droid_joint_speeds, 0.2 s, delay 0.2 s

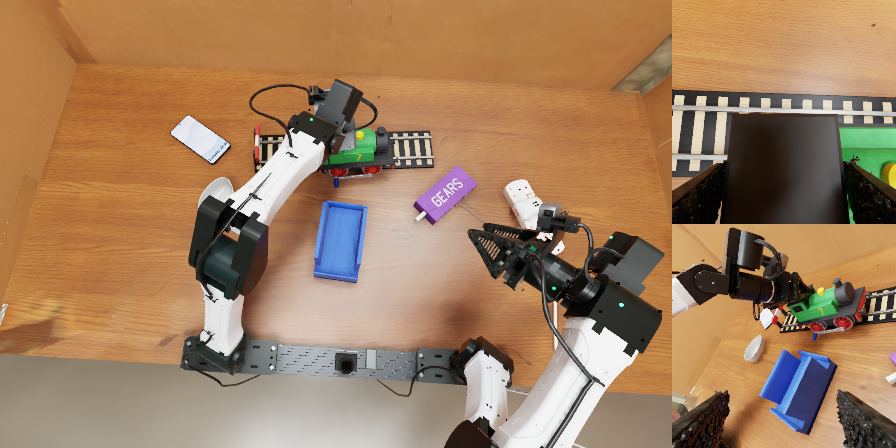R joints -35 53 60 -75 -71 -26, 216 -207 313, 64 70 -32, 40 -66 -64, 57. L joints -25 120 102 -41 -14 -29, 490 61 142, 55 0 -83, 11 -99 6, 62. Camera 28 31 901, 31 1 -95, 5 -100 1

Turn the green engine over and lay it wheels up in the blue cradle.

[0.31, -0.57, -0.46, 2.03, 0.14, 2.33, 0.39, 0.04, -0.25, 0.03, -0.24, 0.74, -0.45, 0.53]
